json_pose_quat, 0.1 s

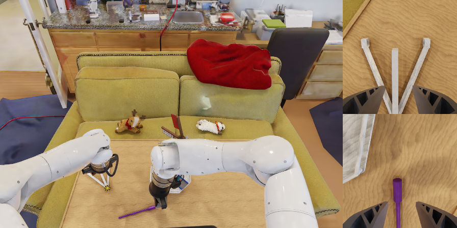R 405 50 92, -4 17 -98, -97 -25 -1, 34. L 550 282 103, 31 16 -94, 47 -88 0, 31. Camera -36 18 979, 73 -5 -68, -5 -100 2
{"right": {"position": [0.405, 0.050, 0.092], "rotation": [0.057, -0.787, 0.611, 0.067], "gripper": 0.034}, "left": {"position": [0.550, 0.282, 0.103], "rotation": [0.042, -0.954, -0.240, -0.172], "gripper": 0.031}}

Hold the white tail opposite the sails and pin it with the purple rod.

{"right": {"position": [0.409, 0.050, 0.087], "rotation": [0.049, -0.790, 0.608, 0.062], "gripper": 0.035}, "left": {"position": [0.550, 0.287, 0.096], "rotation": [0.045, -0.954, -0.243, -0.171], "gripper": 0.032}}
